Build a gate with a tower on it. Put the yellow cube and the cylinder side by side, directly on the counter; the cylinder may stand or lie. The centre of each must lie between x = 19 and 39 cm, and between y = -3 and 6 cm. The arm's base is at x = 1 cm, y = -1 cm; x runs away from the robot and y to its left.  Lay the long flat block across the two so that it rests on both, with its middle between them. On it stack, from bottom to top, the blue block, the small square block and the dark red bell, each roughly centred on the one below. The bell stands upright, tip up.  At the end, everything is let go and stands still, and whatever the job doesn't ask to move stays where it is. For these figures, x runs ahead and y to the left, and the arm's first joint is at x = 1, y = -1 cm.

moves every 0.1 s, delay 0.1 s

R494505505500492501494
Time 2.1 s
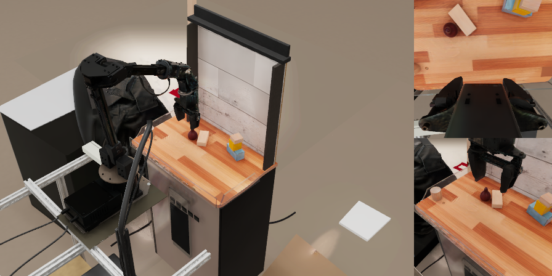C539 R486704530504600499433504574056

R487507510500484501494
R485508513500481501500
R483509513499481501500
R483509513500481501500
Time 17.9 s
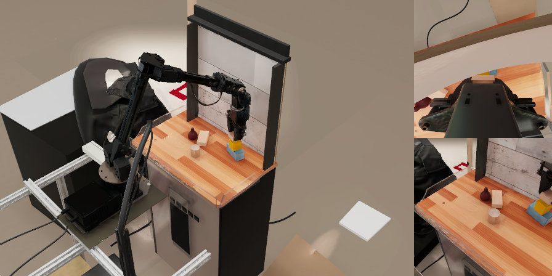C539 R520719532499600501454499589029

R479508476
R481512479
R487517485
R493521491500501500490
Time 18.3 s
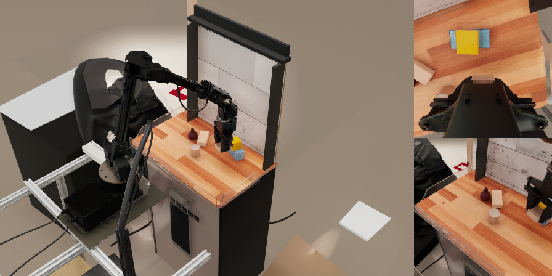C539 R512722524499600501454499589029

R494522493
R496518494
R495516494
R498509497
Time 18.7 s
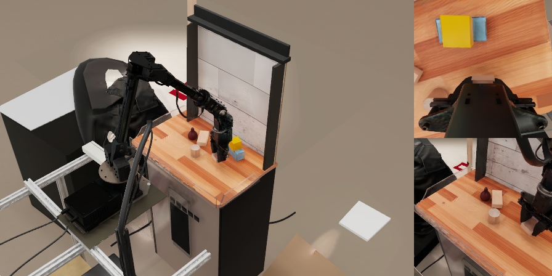C539 R509730521501600501454499589029

R500507499
R501508499
R500509499
R500508499
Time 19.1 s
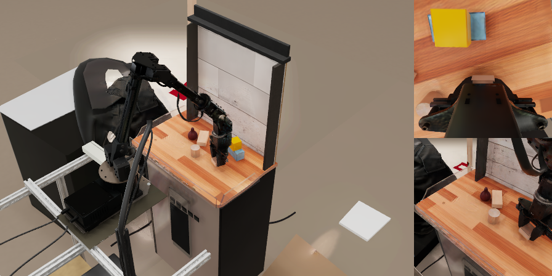C539 R509734520501600501454500589029

R500507500
R501507500
R500507500
R500504499
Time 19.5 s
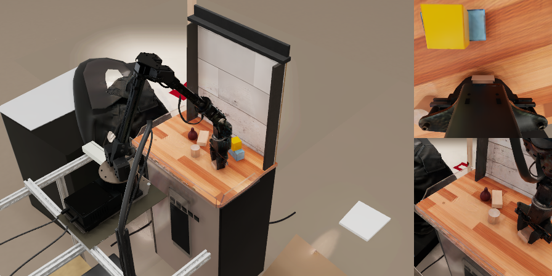C539 R509737520501600501454500589029

hold
hold
hold
R501499500500500500523
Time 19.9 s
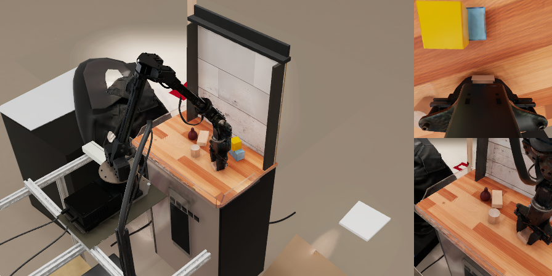C539 R509737520501600501454500589029

R501500500500500500523
R501500500501500500515
hold
R503490502
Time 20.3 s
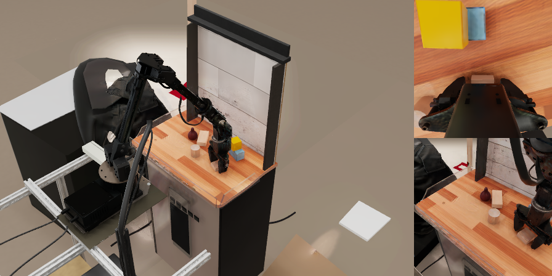C539 R509737520501600501453500588050

R504481504501500499500
R505469507
R505461511501501499500
R513463518501501499500
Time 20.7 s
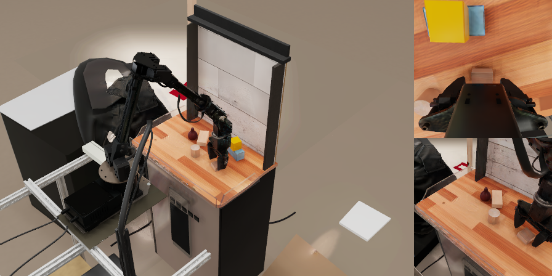C539 R508732520498600500453500588050

R518468523
R517480524500499500500
R514490522
R509496518
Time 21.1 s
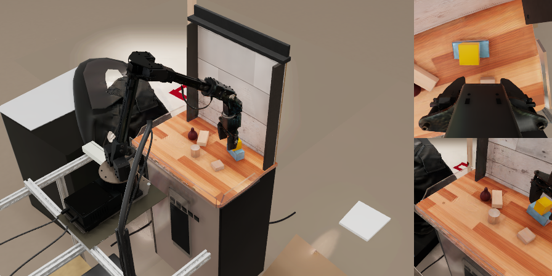C539 R515720526501600502455499590050

R507497514500500501500
R506497512
R503498508
R501500507
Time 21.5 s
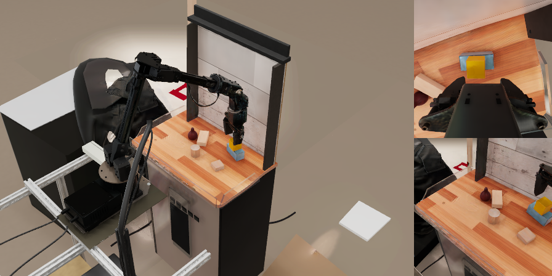C539 R520719531500600501456499590050

R502502508
R502502509
R502503509
R502503508
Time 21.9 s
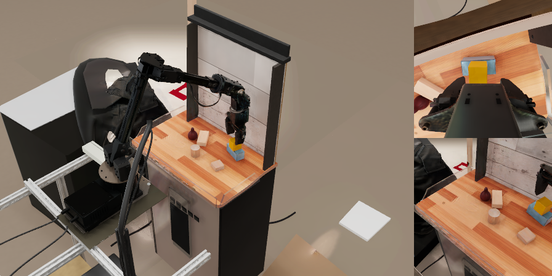C539 R521720532500600501456499590050

R501501507
R499499505
R498499504
R498499504
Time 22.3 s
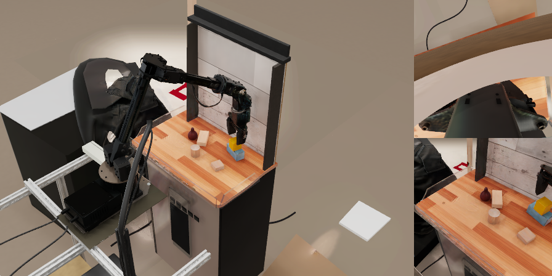C539 R522721533500600501456499590050

R498499504
R498498504
R498498503
R499499502
R499500501
hold
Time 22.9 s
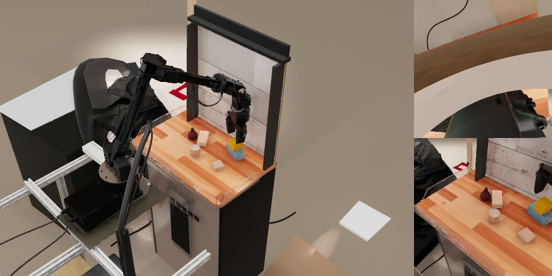C539 R522721534500600501455499589050

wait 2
R499507500
R499512499500499500500
R498514499
R499512500
R498511499500499501500
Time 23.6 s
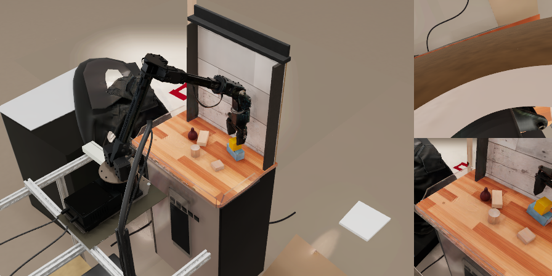C539 R522723535500600501455499589050

R499510499
R499510499
R499510499
R499510499
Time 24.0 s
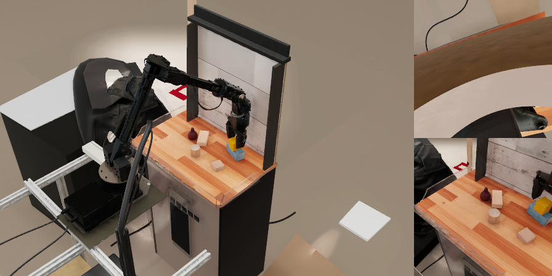C539 R522726535500600501455499589050

R499507499
R499504500
R499502500
R500502499
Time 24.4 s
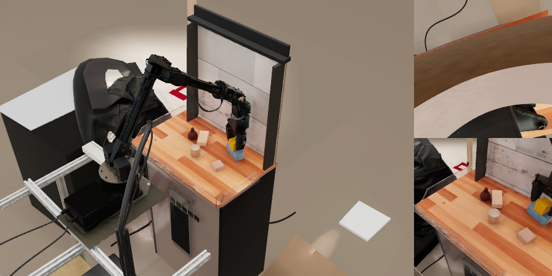C539 R522728535500600501455499589050

R500502499
R499503499
hold
hold
hold
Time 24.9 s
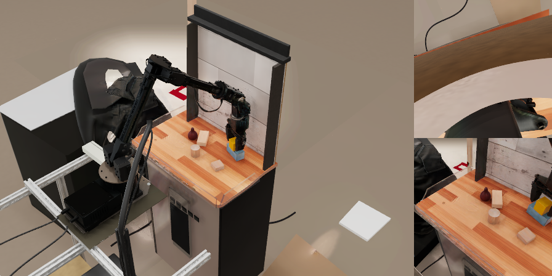C539 R521729535500600501456499590050

R500501500500500500468
R500500500500500500468
R500500500500500500481
R500500500500500500492
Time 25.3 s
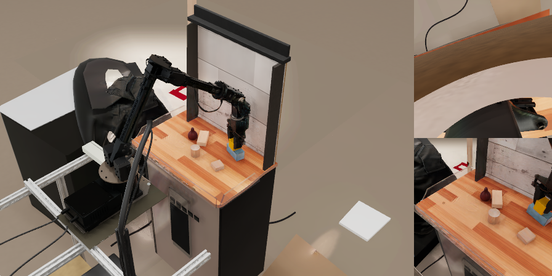C539 R521729535500600501456499590028

R500500500500500500492
R499500500500500500492
R501489500500500499490
R502478501501499499490
R488477498500497499490
R475478494500494500490
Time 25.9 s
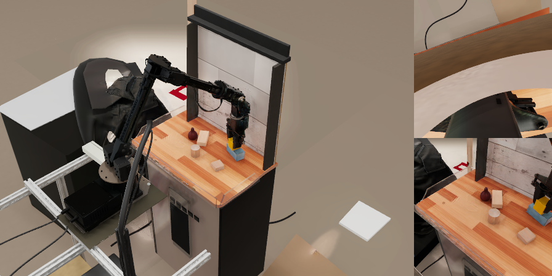C539 R521727534499600501455499589028

R467482494500492499490
R465486495501491498490
R471488497501492498490
R472491497501492498490
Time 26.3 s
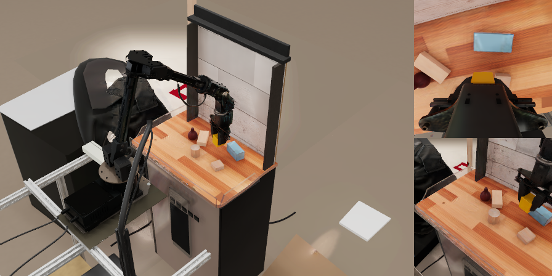C539 R508722531498600500446498584028

R468496496501490498490
R468497496501491499490
R470502496501491498490
R469508496501491498490
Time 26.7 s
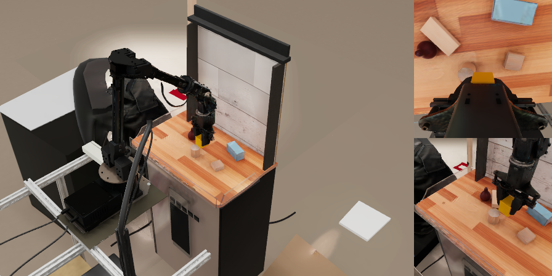C539 R495721529498600501437498578028

R472509496500492499490
R481513498500495500490
R489516499
R492516499499499500490
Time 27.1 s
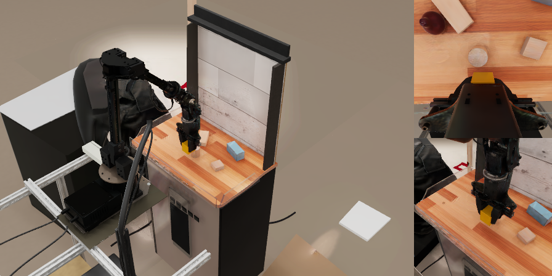C539 R487726528499600501431499573028

R492515499
R494511499
R497509500
R499508501
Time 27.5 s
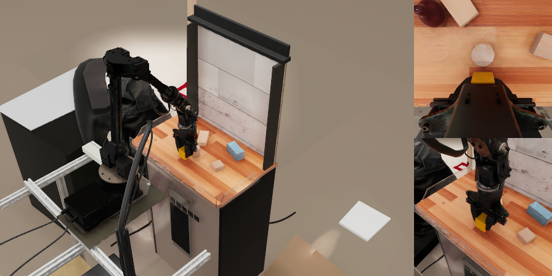C539 R484731527500600501429499571028

R499508501
R500507500
R499507500
R499507500
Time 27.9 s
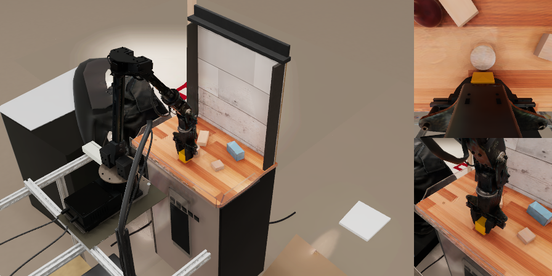C539 R484734527500600501429499571028

R499504501
hold
hold
hold
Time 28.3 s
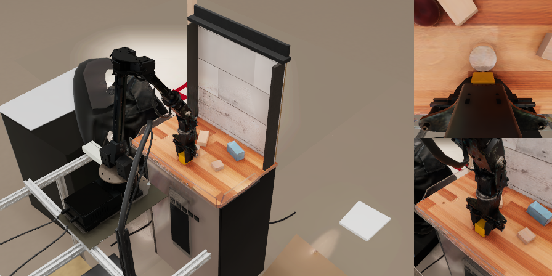C539 R484736527500600501429499571028

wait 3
R501500500500500500516
R500500500500500500516
R500499500500500500511
hold
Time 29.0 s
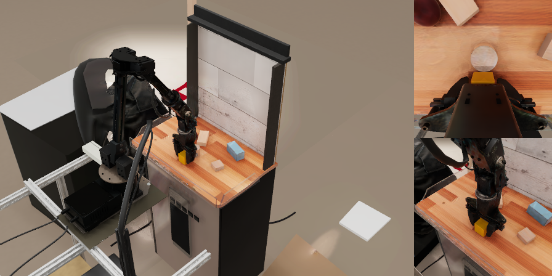C539 R484736527500600501429499571041

R502488502501498500500
R504477505501497499500
R509472511501492499500
R513471517502485499500
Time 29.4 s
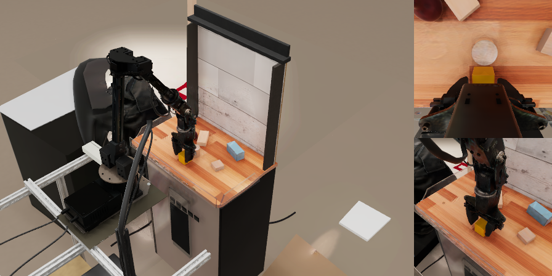C539 R483734527498600499429499571042

R515481520501482499500
R513491520500481499500
R513497521500481500500
R513500520499481500500
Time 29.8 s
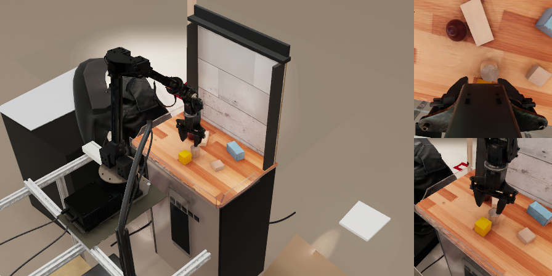C539 R489725536499600502413498549042

R513503518499482500500
R510506515499485500500
R508506512499488500500
R504503506499493500500
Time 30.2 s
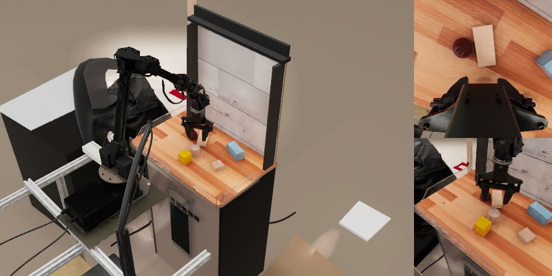C539 R493727543499600501404499528042

R503503504499496500500
R504504505500495500500
R504505505500495499500
R504505505500496499500
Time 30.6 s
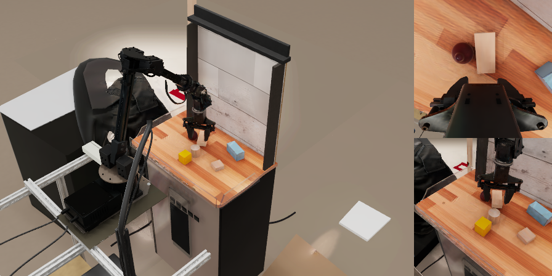C539 R494729544498600500402498521042

R505505505500496499500
R505505506501496499500
R505503505501497499500
R503501503
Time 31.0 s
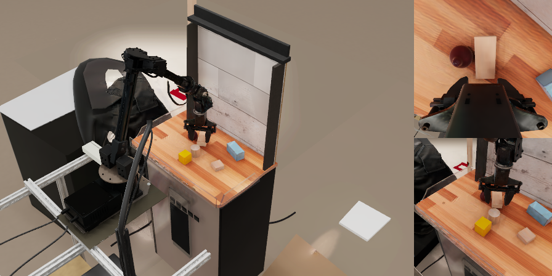C539 R494732545498600500401498517042

R503499503
R503498502
R503499502
R502499502
R502499502
hold
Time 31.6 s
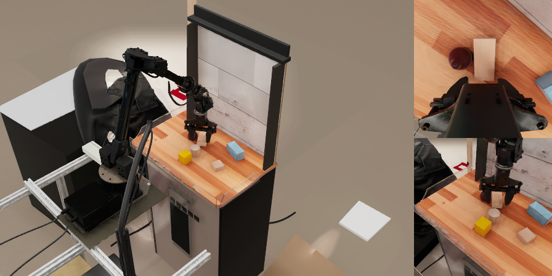C539 R495732546498600500401498516042

hold
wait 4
R499505499
R499509497499500500500
R497511496
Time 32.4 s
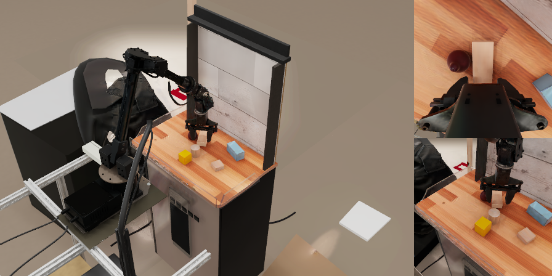C539 R496732547500600502401499516042

R497510496
R497508496
R498507497
R498508497
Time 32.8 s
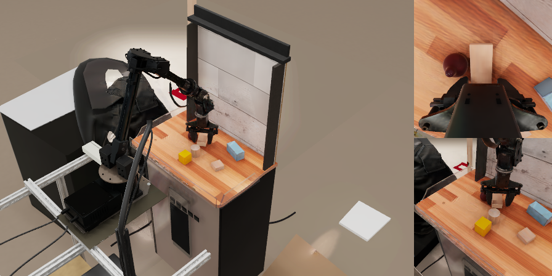C539 R496735547500600502401500516042

R497509496
R496507496
R496504496
R497502497
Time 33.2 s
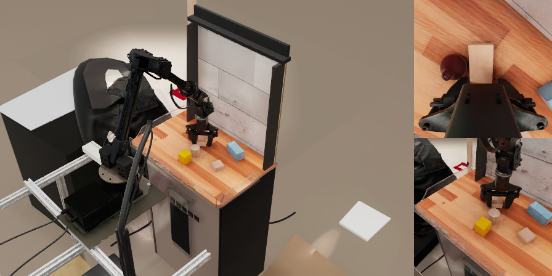C539 R496737547500600502401500516042

R498502497
R497502497
R497502498
R498502497
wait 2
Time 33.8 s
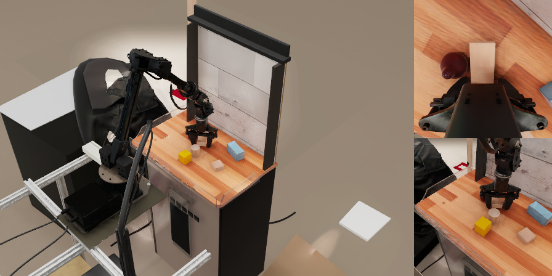C539 R496737546500600501401500516042

hold
hold
R500500500499500501476
R500500500499500501476
R500500500500500500487
